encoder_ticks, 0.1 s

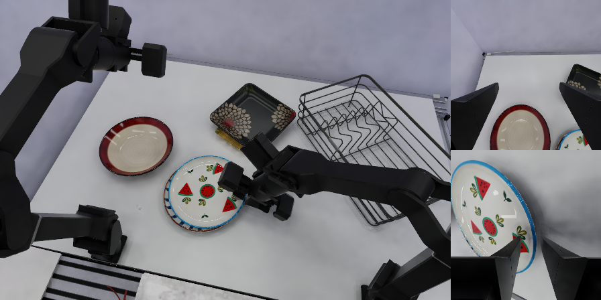R joints 56 96 54 -24 -12 67, 170 17 36, 5 44 -90, -13 -89 -44, 27. L joints -1 70 74 -44 -1 0, 353 304 283, 76 0 -64, -1 -100 -1, 86. Camera -126 7 709, 54 10 -84, 19 -98 1
2690,3145,2661,1774,1916,2813,27,2038,2843,2892,1543,2040,2053,86

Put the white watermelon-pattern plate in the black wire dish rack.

2692,3154,2658,1786,1917,2816,27,2038,2843,2892,1543,2040,2053,86
